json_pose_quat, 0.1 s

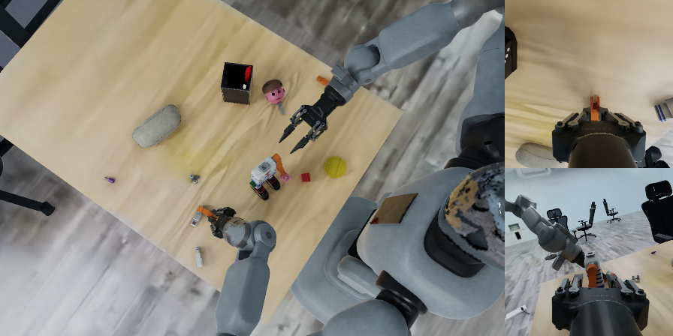R 370 -62 218, 19 95 -25, 94 -25 -25, 43. L 463 202 14, 57 -1 -82, -15 98 -12, 16. Camera 251 250 1356, 14 -18 -97, -82 -57 -1
{"right": {"position": [0.370, -0.062, 0.218], "rotation": [0.447, -0.669, -0.420, -0.420], "gripper": 0.043}, "left": {"position": [0.463, 0.202, 0.014], "rotation": [0.298, -0.091, 0.950, -0.033], "gripper": 0.016}}

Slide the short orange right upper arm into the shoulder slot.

{"right": {"position": [0.384, -0.062, 0.207], "rotation": [0.415, -0.639, -0.472, -0.443], "gripper": 0.038}, "left": {"position": [0.463, 0.202, 0.032], "rotation": [0.297, -0.093, 0.950, -0.033], "gripper": 0.000}}
